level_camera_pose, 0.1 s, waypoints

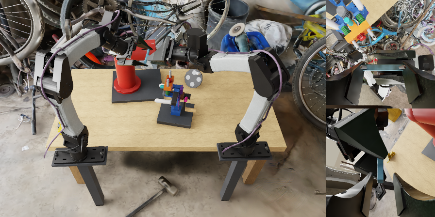R -41 685 865, -93 13 35, 30 81 50, 36. L -65 684 876, 71 66 25, 26 -58 77, 65. Camera 1402, 0 75 66, 100 0 0
R490671466407513535530581550036 L484671469571566525526442577065

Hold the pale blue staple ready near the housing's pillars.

R489670467407512535530581551036 L484671469571566525527442577025
